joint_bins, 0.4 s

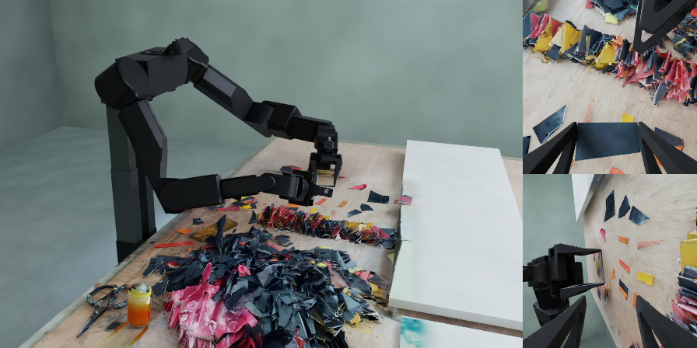R joints -35 11 26 -71 -93 -17 63, 534 -16 117, 21 91 -37, -4 -37 -93, 50. L joints 48 -24 -41 58 49 -56 -47, 542 97 101, 18 -70 -69, -95 -30 5, 59. Camera 980 -1734 812, -32 88 -34, 94 34 0

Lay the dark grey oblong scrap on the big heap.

122 116 134 148 129 145 128 128 137 137 123 111 116 101 147 49
